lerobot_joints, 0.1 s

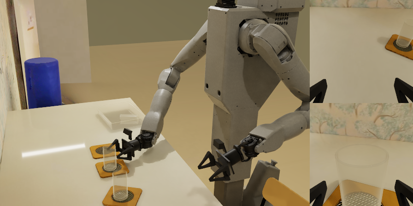R joints -29 -35 78 74 -46 34 -28, 622 -88 82, 94 33 0, 33 -94 0, 89. L joints -40 5 22 -122 11 17 17, 366 385 187, 93 -1 -38, -1 -100 0, 89. Torso joints -191. Base. Head -12 57. Camera 965 1438 912, -32 -88 -34, -94 34 0
{"right_j1.pos": -29.3, "right_j2.pos": -35.2, "right_j3.pos": 77.8, "right_j4.pos": 74.4, "right_j5.pos": -45.6, "right_j6.pos": 34.3, "right_j7.pos": -28.4, "right_grip.pos": 99, "left_j1.pos": -40.4, "left_j2.pos": 4.7, "left_j3.pos": 22.0, "left_j4.pos": -122.4, "left_j5.pos": 11.2, "left_j6.pos": 16.6, "left_j7.pos": 16.8, "left_grip.pos": 99, "t1.pos": -191.2, "forward.pos": 0.0, "left.pos": 0.0, "turn_left.pos": 0.0, "pan.pos": -11.7, "tilt.pos": 56.7}

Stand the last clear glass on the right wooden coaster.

{"right_j1.pos": -27.3, "right_j2.pos": -39.1, "right_j3.pos": 77.3, "right_j4.pos": 79.2, "right_j5.pos": -44.1, "right_j6.pos": 33.6, "right_j7.pos": -29.7, "right_grip.pos": 100, "left_j1.pos": -40.4, "left_j2.pos": 4.7, "left_j3.pos": 22.0, "left_j4.pos": -122.4, "left_j5.pos": 11.2, "left_j6.pos": 16.6, "left_j7.pos": 16.8, "left_grip.pos": 99, "t1.pos": -191.2, "forward.pos": 0.0, "left.pos": 0.0, "turn_left.pos": 0.0, "pan.pos": -11.7, "tilt.pos": 56.7}
